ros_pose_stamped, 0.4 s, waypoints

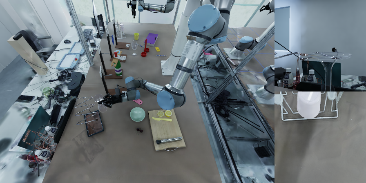R 518 -849 234, 5 -5 -100, 29 -96 6, 88. L 699 634 189, 96 29 0, 29 -96 0, 11. Camera 403 1107 996, 1 -59 -80, -100 -4 2
right_pose: {position: {x: 0.5183, y: -0.8486, z: 0.2337}, orientation: {x: 0.989, y: 0.146, z: 0.020, w: 0.026}}
right_gripper: {position: 0.0876}
left_pose: {position: {x: 0.6989, y: 0.6344, z: 0.1890}, orientation: {x: -0.701, y: -0.104, z: -0.698, w: 0.106}}
left_gripper: {position: 0.0106}

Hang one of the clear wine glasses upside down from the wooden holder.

right_pose: {position: {x: 0.5900, y: -0.7357, z: 0.2717}, orientation: {x: 0.982, y: 0.183, z: 0.028, w: 0.047}}
left_pose: {position: {x: 0.6967, y: 0.6334, z: 0.1879}, orientation: {x: -0.701, y: -0.104, z: -0.698, w: 0.106}}
left_gripper: {position: 0.0000}
